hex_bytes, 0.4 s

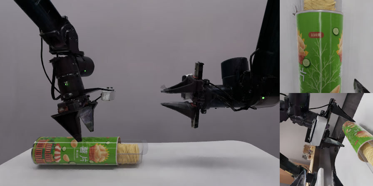R 65 30 440, -100 2 3, 2 96 29, 31. L -141 113 448, 28 96 -1, -3 -1 -100, 87. Camera 197, 0 4 100, 100 1 0

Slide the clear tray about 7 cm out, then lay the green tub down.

800800800800800800A2F7F77F56D87FF804806000
